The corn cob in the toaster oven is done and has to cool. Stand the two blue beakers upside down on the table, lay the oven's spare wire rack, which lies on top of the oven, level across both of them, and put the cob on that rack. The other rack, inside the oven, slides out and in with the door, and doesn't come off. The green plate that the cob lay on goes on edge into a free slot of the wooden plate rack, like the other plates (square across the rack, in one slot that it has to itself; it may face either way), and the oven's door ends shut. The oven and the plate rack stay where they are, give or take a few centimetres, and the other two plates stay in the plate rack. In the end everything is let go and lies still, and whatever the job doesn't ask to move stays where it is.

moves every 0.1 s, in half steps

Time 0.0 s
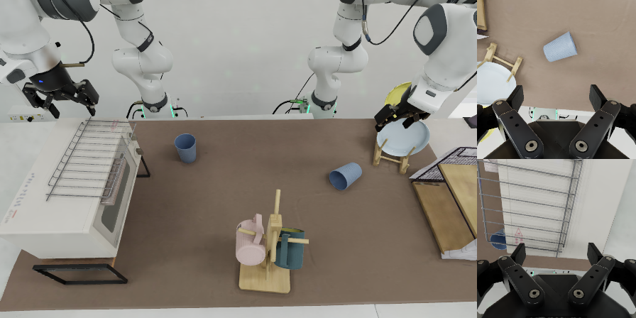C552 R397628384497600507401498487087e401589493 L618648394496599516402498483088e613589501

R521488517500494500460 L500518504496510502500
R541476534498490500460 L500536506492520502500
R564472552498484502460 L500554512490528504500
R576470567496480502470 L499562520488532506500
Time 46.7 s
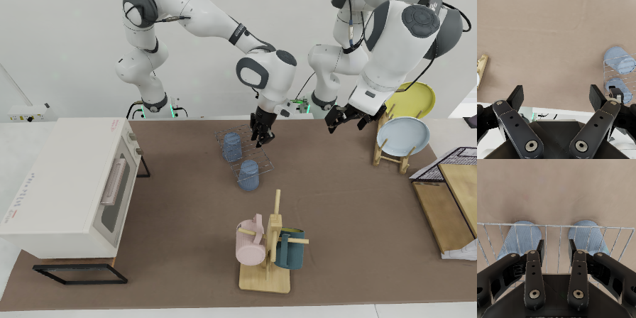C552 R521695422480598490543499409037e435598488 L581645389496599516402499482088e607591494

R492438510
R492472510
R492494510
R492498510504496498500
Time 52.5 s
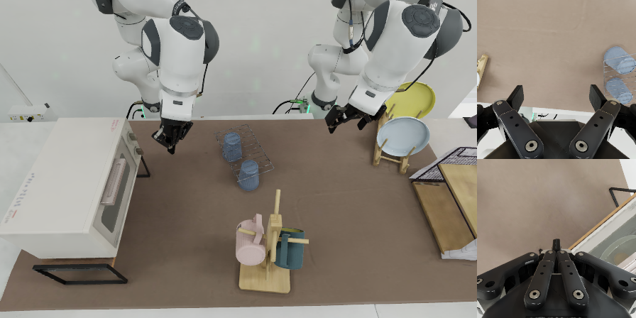C552 R455651373476596486440474425000e415591488 L581645389496599516402499482088e607591494

R442462450492532508500
R440460448492532506500
R438458446490534506500
R430452441490540506500
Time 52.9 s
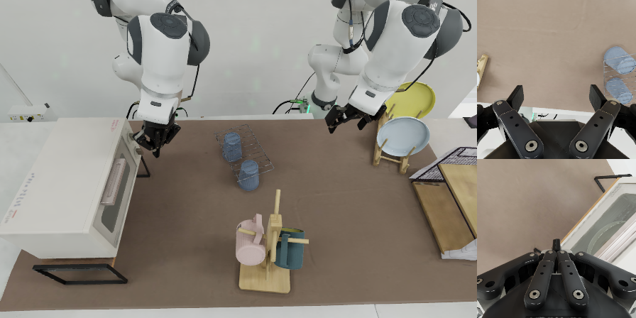C552 R446646366474596486430472435000e415592484 L581645389496599516402499482088e607591494

R444460452492532506500
R444458450492532506500
R442458448492534506500
R434452443492540504500
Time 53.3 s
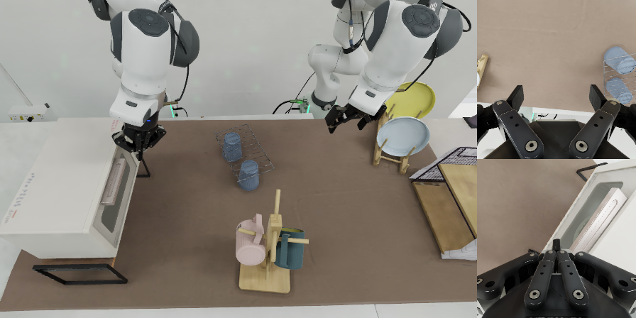C552 R437641360472595486422469446000e416594480 L581645389496599516402499482088e607591494

R448462454494532504500
R446472452492532504500
R450484454492534502500
R459490464494528502500
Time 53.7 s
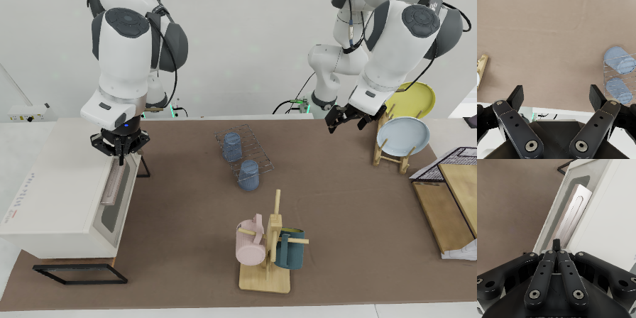C552 R429638353470594486416467458000e417597475 L581645389496599516402499482088e607591494

R469508475496522502500
R480522487498514502500
R488530494498512500500
R492526496498508500500
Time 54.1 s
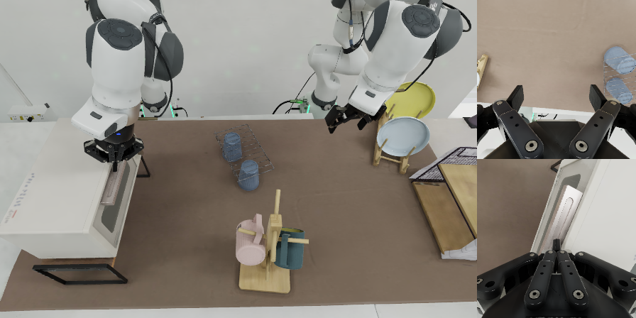C552 R426641350468594487414466462000e417598472 L581645389496599516402499482088e607591494

R492526500498508500500
R492524502498508500500
R492522502498508500500
R494516504498506500500
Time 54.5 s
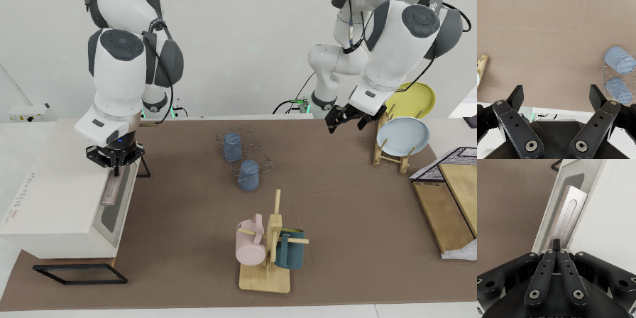C552 R426645350468594488414466463000e417598472 L581645389496599516402499482088e607591494

R494514504498506500500
R494518504498506500500
R494524504498506500500
R494526506498506500500
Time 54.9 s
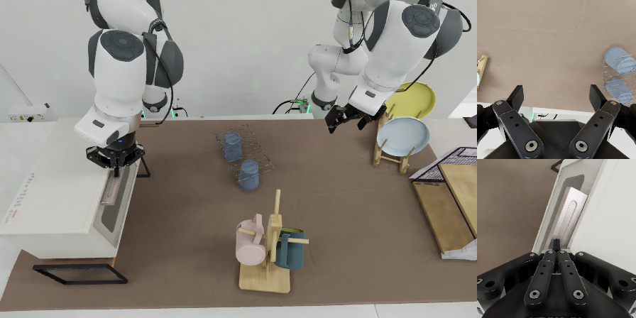C552 R426645350469594487414466463000e417598472 L581645389496599516402499482088e607591494

R492526506498506500500
R492526508498506500500
R492526508500506500500
R492526508500506502500
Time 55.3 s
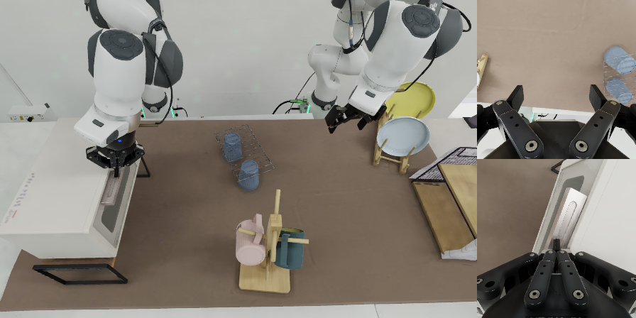C552 R426645349469594487414466463000e417598473 L581645389496599516402499482088e607591494

R492526508500508502500
R492526508500508502500
R492526508500506502500
R492526508500506502500
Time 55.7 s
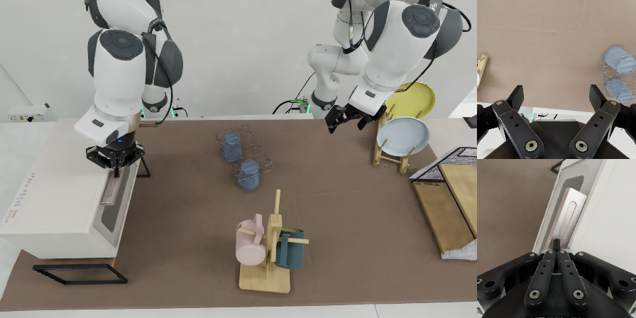C552 R426645349469594487413466463000e417598473 L581645389496599516402499482088e607591494

R516532509500506502500
R540538510500506502500
R564550510500506502500
R580560511502506502500
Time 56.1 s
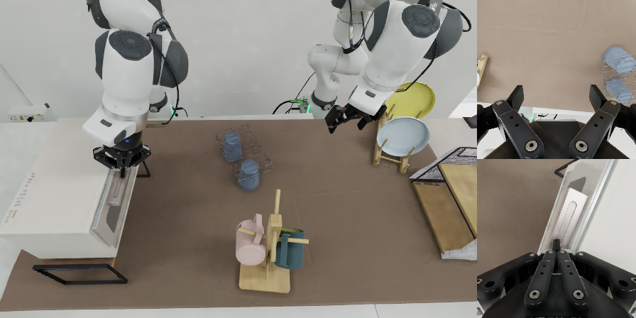C552 R429646350470594486413466463000e417598473 L581645389496599516402499482088e607591494

R584570511502506502500
R578578511504508504500
R566586511504508504500
R556590510504508504500
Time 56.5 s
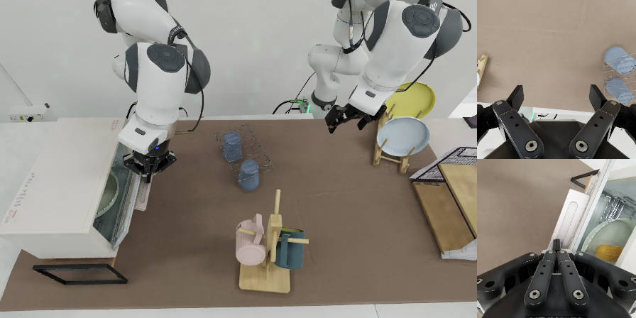C552 R445654350470594484413467463000e422600471 L581645389496599516402499482088e607591494

R544596510504508504500
R532602509504510504500
R518606509504510506500
R508606508504510506500
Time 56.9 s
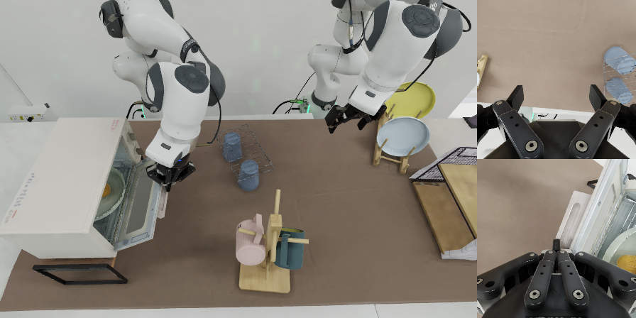C552 R456666350471595485413468463000e425603469 L581645389496599516402499482088e607591494

R494608508504508506500
R482608507504508506500
R470606507504508508500
R460602506502510508500
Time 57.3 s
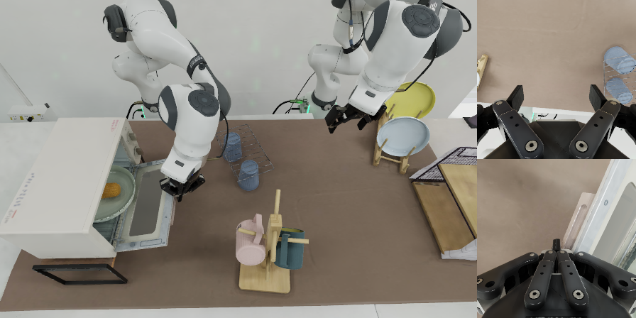C552 R460681351472595486413469462000e427605468 L581645389496599516402499482088e607591494

R454572506502510508500
R450542506502510510500
R470510507502508510500
R490490506500508510500
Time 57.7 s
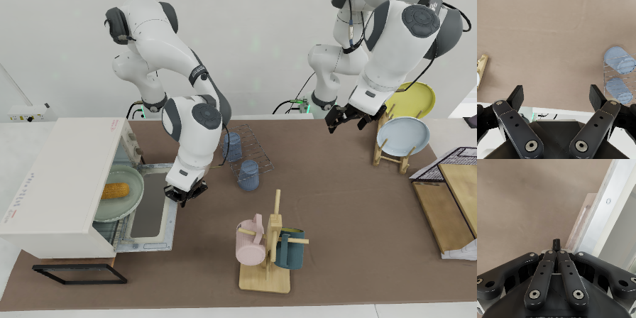C552 R461688351473595487413469462000e428606467 L581645389496599516402499482088e607591494

R504454506500508510500
R518420507500508510500
R520384503498508508500
R518360497498506508500
